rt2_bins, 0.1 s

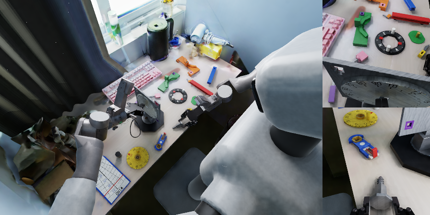R 283 -90 18, 25 85 -47, 96 -29 0, 31. L 435 38 157, 12 -81 -57, -97 -22 11, 0. Camera 91 256 798, 37 -36 -85, -69 -72 0

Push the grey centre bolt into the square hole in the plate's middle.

0 128 128 128 128 128 128 255 128 127 128 128 128 128 255
